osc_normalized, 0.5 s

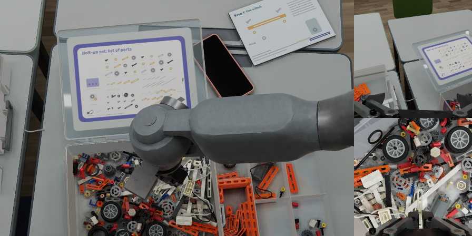R 380 92 61, 0 1 -100, 57 82 0, 6. L 304 438 322, 76 -31 -57, -39 -92 -1, 101. Camera 117 82 1223, 32 -2 -95, -6 -100 0

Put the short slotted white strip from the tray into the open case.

[-0.004, 0.001, -0.075, 0.000, 0.000, -0.003, 1.00, 0.000, 0.000, 0.000, 0.000, 0.000, 0.000, -1.00]
